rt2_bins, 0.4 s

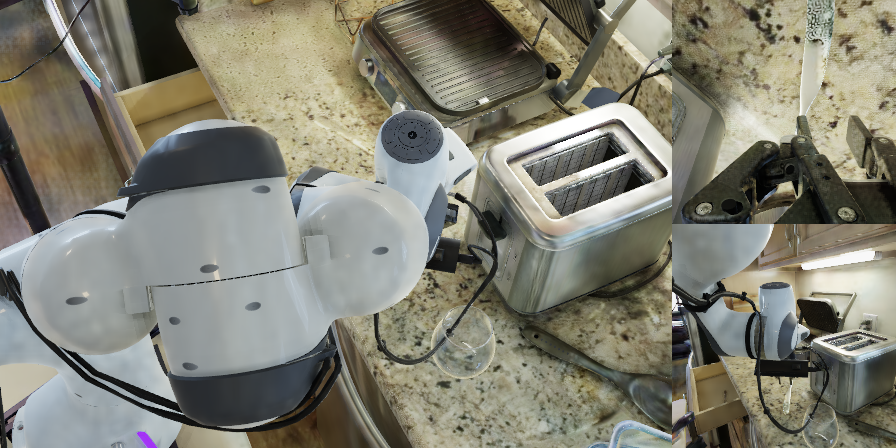R 457 87 59, 20 29 -94, -81 59 0, 33. Camera 47 -547 1052, 25 55 -80, 91 -42 0

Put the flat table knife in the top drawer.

0 128 126 119 127 128 127 88
